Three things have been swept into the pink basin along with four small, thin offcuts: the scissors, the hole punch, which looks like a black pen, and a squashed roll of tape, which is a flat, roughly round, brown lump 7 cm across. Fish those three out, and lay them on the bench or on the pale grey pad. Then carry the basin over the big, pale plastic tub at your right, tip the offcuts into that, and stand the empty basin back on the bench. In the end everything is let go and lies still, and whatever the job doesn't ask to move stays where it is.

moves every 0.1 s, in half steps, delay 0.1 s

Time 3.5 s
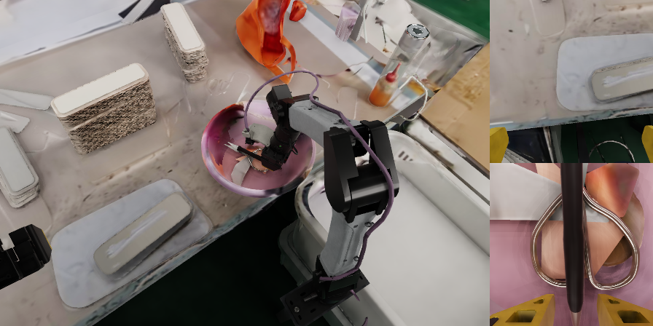C560 R530694368487599507545500589029 L416628279480589542586496550094

R496524499
R498522499
R497516497
R499510497
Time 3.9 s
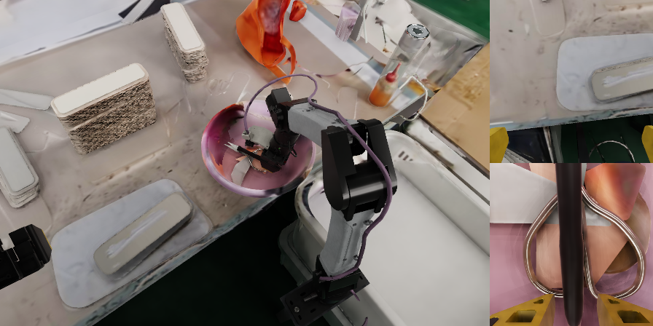C560 R530696368486599507545500589029 L416628279480589542586496550094

R499508497
R498506495
R498506495
R498506493
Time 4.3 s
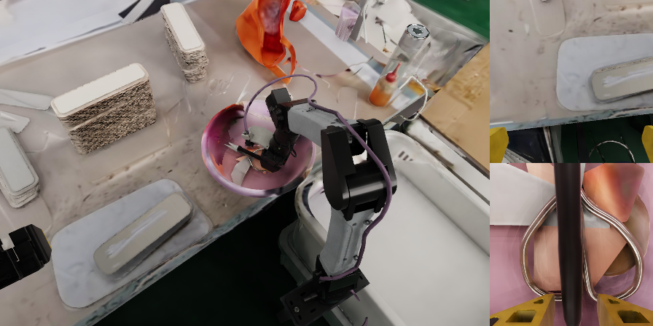C560 R530696368486599507545500589029 L416628279480589542586496550094

R498506493
R498506493
R498506493
R498506493
R498506493
R499506496
R499504496
R497504497
R499504497
R497504497
R499504497
R499504497
R499502497
R499502497
R499502497
R499502497
R498504495
R496506492
R496506494497500501472
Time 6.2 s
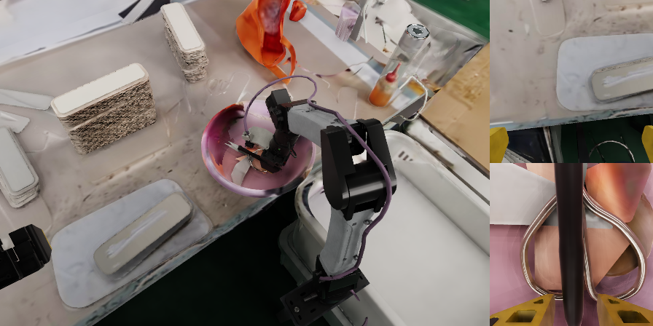C560 R530697368486599507545500589029 L416628279480589542586496550094

R496506494499500502472
R495502496500500500488
R495502496500500500488
R494502498500500500488
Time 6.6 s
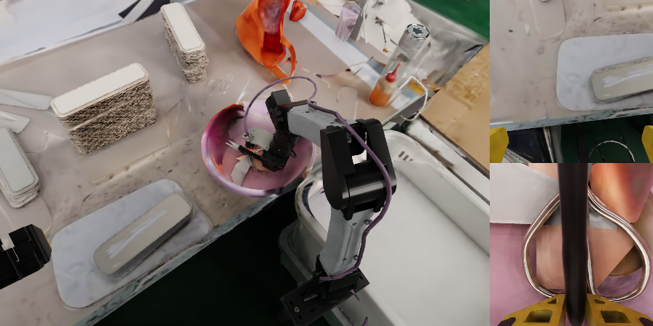C560 R530697367486599506545500589013 L416628279480589542586496550094

R496482499
R496462499
R496430501
R496400505
R494374511506500502490
R497358509508500503490
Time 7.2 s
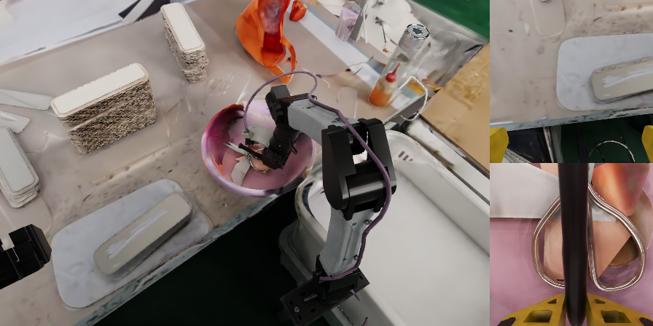C560 R530690368487599503545503589013 L416628279480589542586496550094

R499386502508500503490
R500422494506500502490
R503456486
R501466492
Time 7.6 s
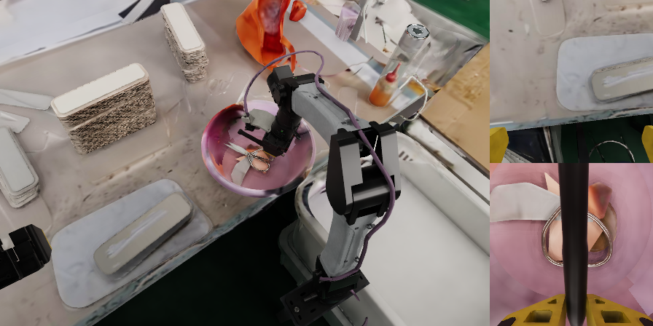C560 R530680368487599504545502589013 L416628279480589542586496550094

R497466501508500503490
R498466506509500503490
R498466506509500503490
R497466508509500503490
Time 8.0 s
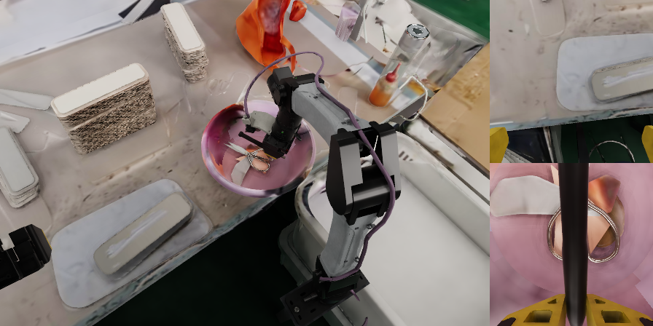C560 R530680367488599502545504589013 L416628279480589542586496550094

R497466508509500503490
R497466508509500503490
R497466508509500503490
R497466508509500503490
R497466508509500503490
R497470508509500503490
R498480506508500503490
R499492504
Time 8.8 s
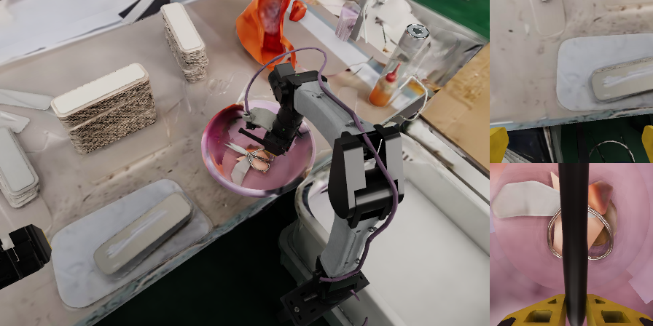C560 R530676368487599506545501589013 L416628279480589542586496550094

R499496504
R499496504
R499496504
R499496504
R499496504
R499496502
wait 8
R496474501500494500490
R492446499501490498490
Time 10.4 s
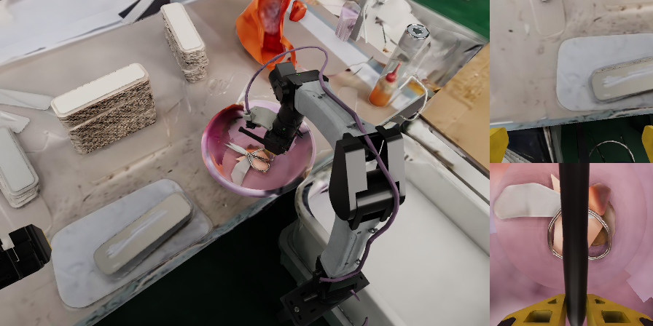C560 R530675368486599507544500590013 L416628279480589542586496550094

R461418503507476498490
R432408499509466499490
R395436491510456497490
R376470489508454495490
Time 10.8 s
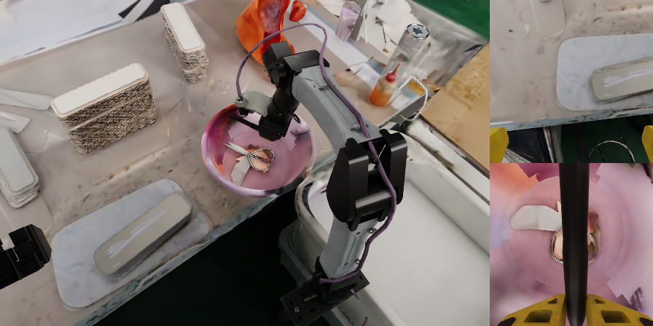C560 R519657370482597515531491595013 L416628279480589542586496550094

R366514494506456494490
R363538503507460492490
R363540514514462492490
R357528524521462495490
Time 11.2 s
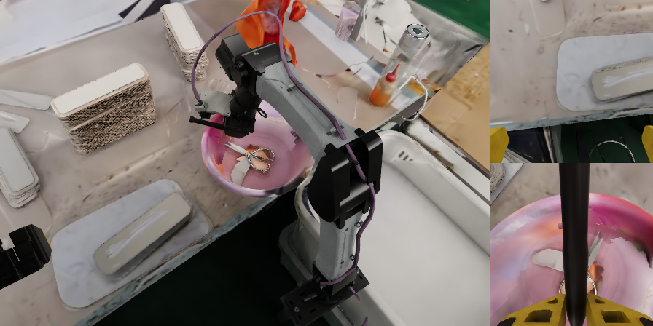C560 R496656367478597514506487599013 L416628279480589542586496550094

R353522529524462498490
R352522531526462499490
R359550530521458495490
R365574525519454490490
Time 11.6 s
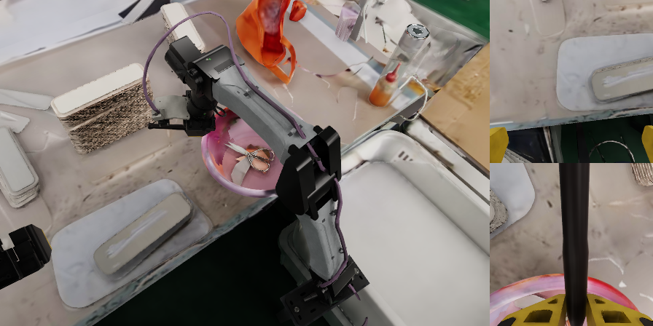C560 R471655368471594520484475595013 L416628279480589542586496550094

R398618522509454480490
R431652515502456471490
R471668509496462464490
R495668509492466463490
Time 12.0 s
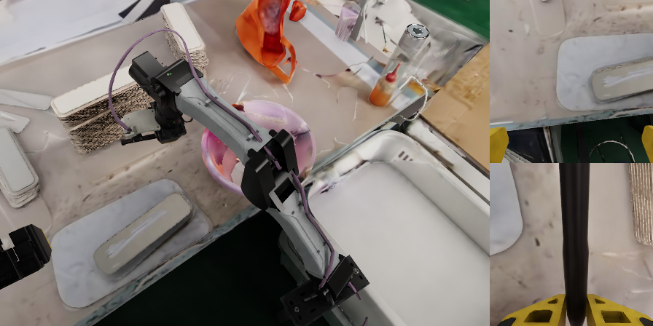C560 R456672370474595515460475588013 L416628279480589542586496550094

R504640506494474470490
R502612505496480477490
R505584504498486482490
R503572503498492487490
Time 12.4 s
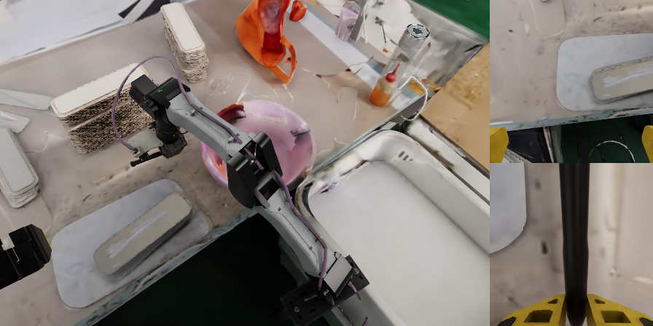C560 R456687370482598509448483584013 L416628279480589542586496550094

R503570503498496487490
R503572503498498489490
R504582501498498487490
R504584501498498489490
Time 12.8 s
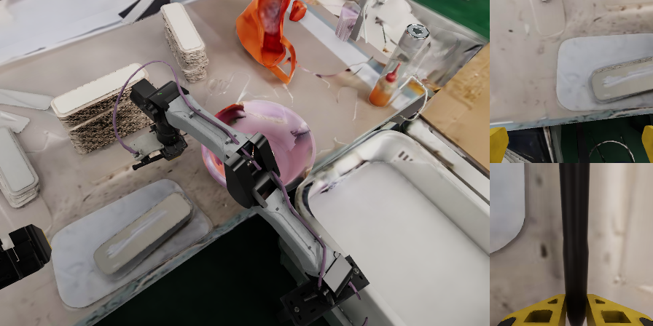C560 R455690370483598508446483583013 L416628279480589542586496550094

R506588500497500486490
R506586500497500486490
R506576500498500489490
R507566498498500489490
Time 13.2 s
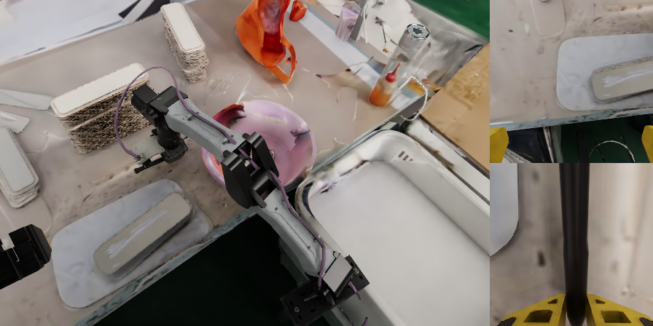C560 R455695370484598508446485583013 L416628279480589542586496550094

R507556498498500489490
R505548498499500491490
R505548498499500491490
R507548498499500491490
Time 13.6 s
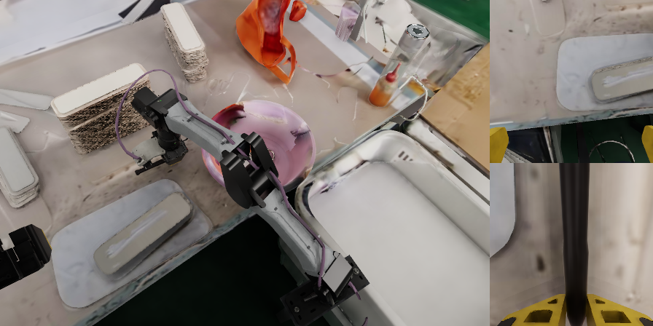C560 R455697370484598508445485582013 L416628279480589542586496550094

R508548496498500489490
R508546495498500489490
R508544496498500489490
R508544496498500489490
R508544496498500489490
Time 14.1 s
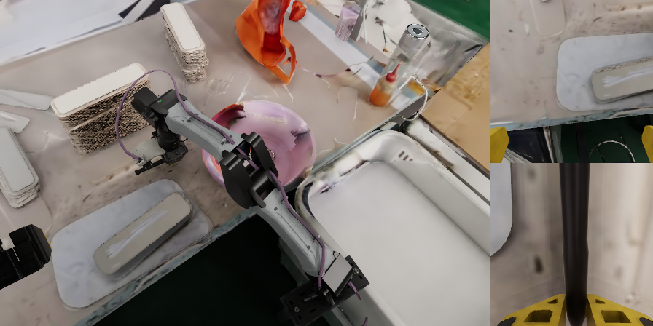C560 R455697370484598508445485582013 L416628279480589542586496550094

R508546495498500489490
R510548495498500489490
R500500500500500500490
hold
hold
hold
hold
hold
R500500500
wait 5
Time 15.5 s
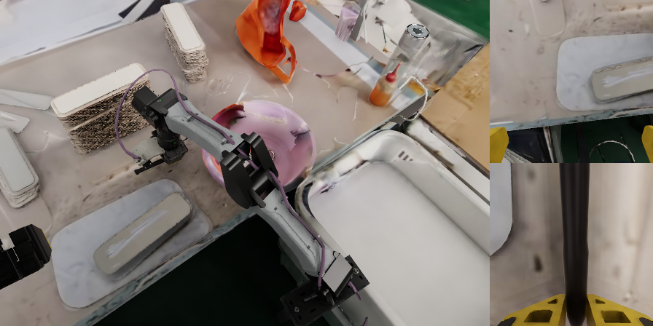C560 R455696370484598508445484582013 L416628279480589542586496550094

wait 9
R503512499499500497490
R503520499
R503526497498500495490
R505532498498500493490
R506538496497500490490
R506542496497500490490
R508548495498500489490
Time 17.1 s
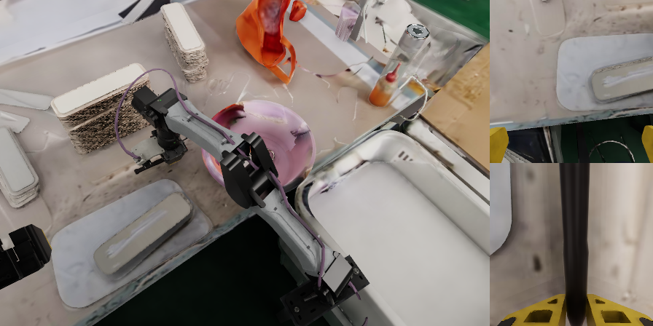C560 R455697371484598508445485582013 L416628279480589542586496550094

R509544493498500489490
R508538495497500490490
R508538495497500490490
R510538495497500490490
